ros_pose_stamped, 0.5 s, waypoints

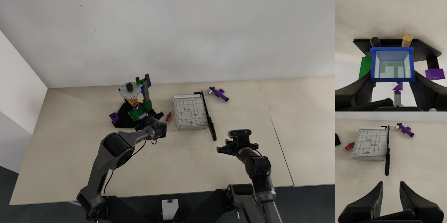R 198 -290 189, 70 4 -72, 4 -100 -1, 26. L 415 93 52, 66 37 -66, -50 86 -2, 56. Camera -130 5 992, 53 -3 -85, -6 -100 0
right_pose: {position: {x: 0.1984, y: -0.2899, z: 0.1890}, orientation: {x: -0.926, y: -0.015, z: -0.377, w: 0.014}}
right_gripper: {position: 0.0265}
left_pose: {position: {x: 0.4150, y: 0.0929, z: 0.0525}, orientation: {x: -0.242, y: 0.877, z: 0.098, w: 0.403}}
left_gripper: {position: 0.0556}

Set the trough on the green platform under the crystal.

right_pose: {position: {x: 0.1984, y: -0.2900, z: 0.1889}, orientation: {x: -0.926, y: -0.015, z: -0.377, w: 0.013}}
right_gripper: {position: 0.0264}
left_pose: {position: {x: 0.4119, y: 0.1049, z: 0.0376}, orientation: {x: -0.255, y: 0.872, z: 0.116, w: 0.401}}
left_gripper: {position: 0.0148}
